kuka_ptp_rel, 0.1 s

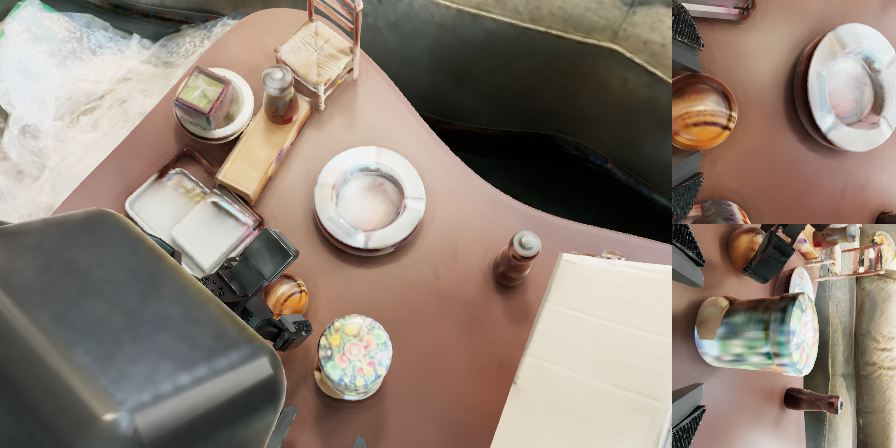R joints 14 -19 68 -66 -9 -40 -58, 194 -52 55, 94 8 -34, 9 -100 0, 82. L joints -23 42 -77 -103 72 20 47, 305 84 26, 47 -17 -87, -34 -94 0, 67. Camera 86 -119 1135, 30 16 -94, 48 -88 0

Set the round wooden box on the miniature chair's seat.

R: GRIP(82.4)
L: PTP_REL {A1 -0.39, A2 0.76, A3 0.36, A4 -1.66, A5 0.98, A6 0.89, A7 0.85}
L: GRIP(50.3)
